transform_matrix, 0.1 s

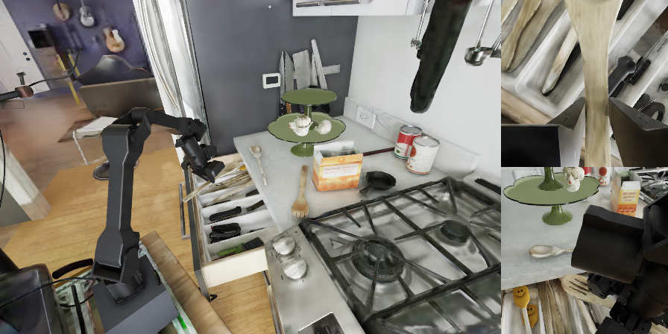R 380 218 11, 24 -11 -97, 21 -97 16, 16. Camera 46 -485 544, 51 67 -54, 76 -65 -9
matrix: 0.950 0.206 0.236 0.380 0.237 -0.965 -0.110 0.218 0.205 0.161 -0.965 0.011; gripper: 0.016

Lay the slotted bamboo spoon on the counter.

matrix: 0.906 0.264 0.331 0.383 0.310 -0.946 -0.093 0.212 0.289 0.187 -0.939 0.024; gripper: 0.000
